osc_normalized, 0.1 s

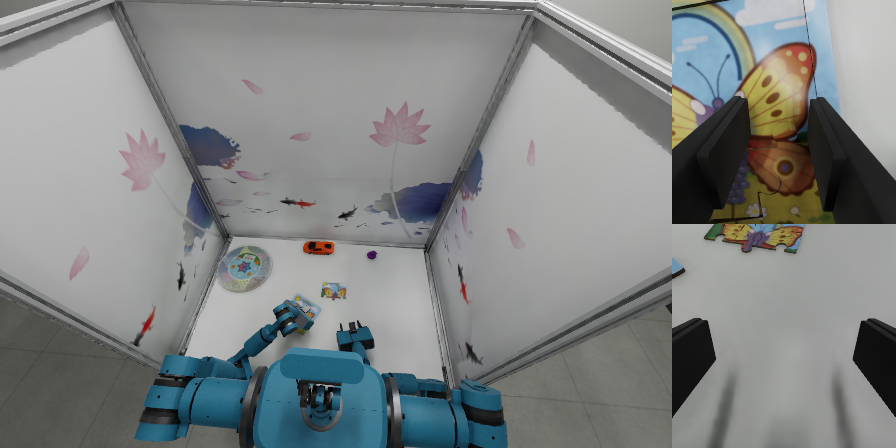R 374 -73 59, 76 19 -63, 25 -97 1, 72. L 406 136 22, 28 -21 -94, -62 -79 -1, 31. Camera -83 -29 1294, 65 4 -76, 8 -100 1

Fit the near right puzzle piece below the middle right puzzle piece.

[0.000, 0.000, 0.000, 0.000, 0.000, 0.000, -1.00, 0.003, 0.000, 0.000, 0.000, 0.000, 0.000, -0.22]
